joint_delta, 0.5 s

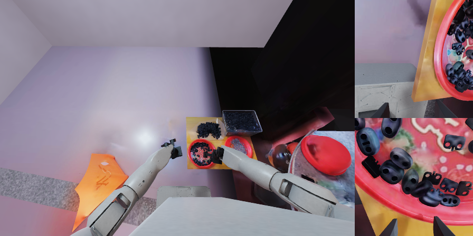R joints -17 -34 67 63 13 -31 36, 372 -241 61, -1 -1 -100, 99 -16 -1, 30. L joints 4 18 -39 -69 80 42 -29, 396 46 118, 6 -37 -93, 18 -91 38, 37. Torso joints -169. Base. Camera 161 59 1106, 49 0 -87, 0 -100 0

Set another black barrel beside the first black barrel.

R484559502472503473500501 L510523468489532481495501 B500500500
